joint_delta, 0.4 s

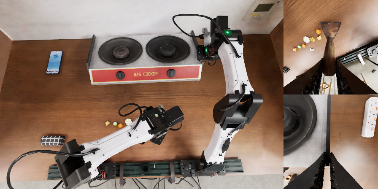R joints -4 123 122 -71 -1 -4, 488 -277 184, 31 -1 -95, 1 -100 1, 8. L joints -63 96 80 -74 -2 -29, 144 -14 150, 3 2 -100, -56 -83 -4, 30. Camera 31 23 899, 36 -1 -93, -3 -100 -1

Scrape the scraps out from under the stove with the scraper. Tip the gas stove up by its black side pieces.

R500500500500500500492 L425405431591423498470
